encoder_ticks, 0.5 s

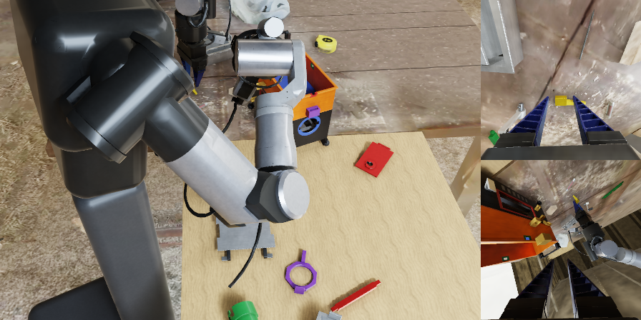R joints -39 -27 34 -123 -48 63 114, 360 119 264, 28 77 -57, -74 55 39, 28. L joints -57 79 -85 -91 86 50 54, 306 391 17, 0 0 -100, 11 -99 0, 51. Camera -108 -718 895, 32 61 -73, 89 -46 0
1609,1744,2436,652,1502,2768,3350,28,1402,2949,1079,1009,3026,2616,2667,51

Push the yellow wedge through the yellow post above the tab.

1609,1744,2436,652,1502,2768,3350,29,1404,2946,1077,1018,3038,2617,2681,8
